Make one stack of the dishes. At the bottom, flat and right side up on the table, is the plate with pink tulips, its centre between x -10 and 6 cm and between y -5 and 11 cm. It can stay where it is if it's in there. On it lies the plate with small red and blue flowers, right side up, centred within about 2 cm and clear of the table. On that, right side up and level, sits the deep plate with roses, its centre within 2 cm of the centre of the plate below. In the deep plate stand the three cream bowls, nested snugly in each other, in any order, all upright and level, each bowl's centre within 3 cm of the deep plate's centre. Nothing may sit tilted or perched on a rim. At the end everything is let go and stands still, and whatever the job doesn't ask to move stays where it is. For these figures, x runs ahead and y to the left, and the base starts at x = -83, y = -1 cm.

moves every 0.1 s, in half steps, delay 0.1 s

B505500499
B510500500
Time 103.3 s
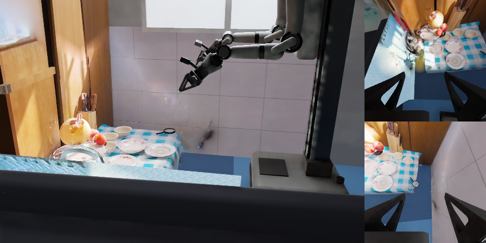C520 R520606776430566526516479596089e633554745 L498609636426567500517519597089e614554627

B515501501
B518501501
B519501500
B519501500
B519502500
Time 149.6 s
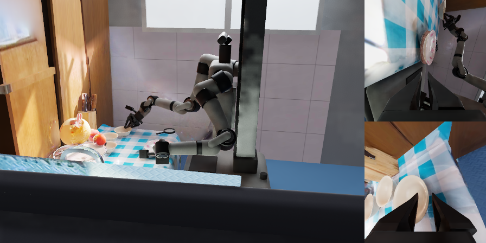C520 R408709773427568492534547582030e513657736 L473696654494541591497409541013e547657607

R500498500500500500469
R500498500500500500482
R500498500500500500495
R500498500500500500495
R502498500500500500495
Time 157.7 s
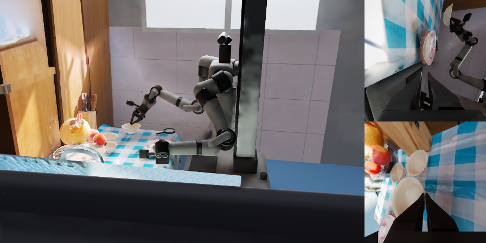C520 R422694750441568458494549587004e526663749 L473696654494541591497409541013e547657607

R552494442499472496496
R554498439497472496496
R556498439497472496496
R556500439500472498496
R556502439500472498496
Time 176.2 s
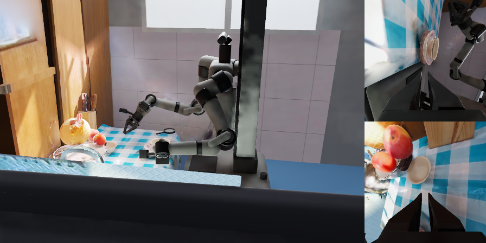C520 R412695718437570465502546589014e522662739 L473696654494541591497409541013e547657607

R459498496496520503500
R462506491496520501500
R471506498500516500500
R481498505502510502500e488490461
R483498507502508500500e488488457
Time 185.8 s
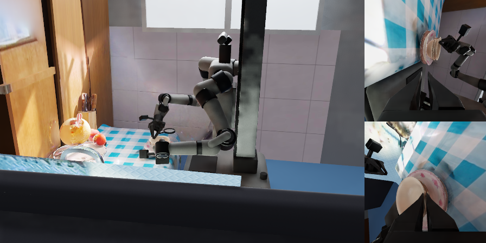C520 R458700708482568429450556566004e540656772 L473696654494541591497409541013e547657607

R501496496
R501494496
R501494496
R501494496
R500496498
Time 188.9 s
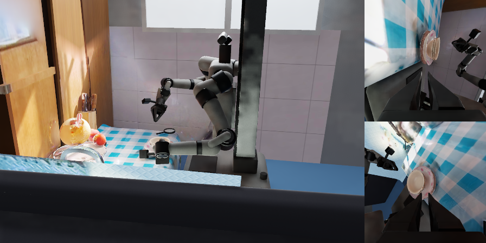C520 R461681730483566427449557564014e544638790 L473696654494541591497409541013e547657607

R499500506
hold
hold
R501500504
hold
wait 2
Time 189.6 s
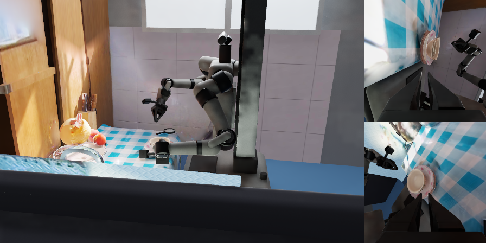C520 R461681730483567428450557565014e545637790 L473696654494541591497409541013e547657607

hold
hold
hold
hold
hold
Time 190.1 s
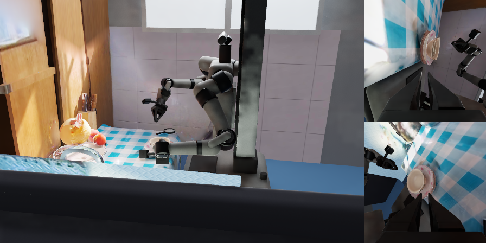C520 R461681730483567428450557565014e545637790 L473696654494541591497409541013e547657607

hold
hold
hold
hold
hold
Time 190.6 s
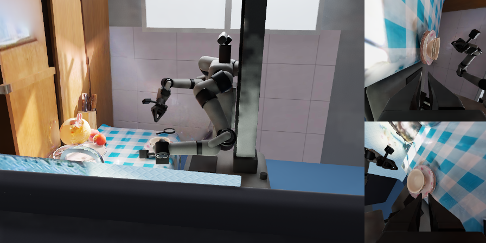C520 R461681730483567428450557565014e545637790 L473696654494541591497409541013e547657607

done
